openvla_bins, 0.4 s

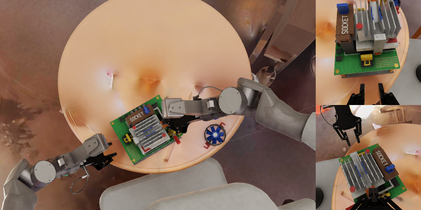R 21 48 1179, -69 23 69, -9 -97 23, 0. L -143 136 1228, 63 -14 76, 44 87 -20, 26. Camera 1304, 0 -23 -97

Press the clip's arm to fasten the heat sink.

128 128 128 128 128 128 0 128 128 128 128 128 128 94
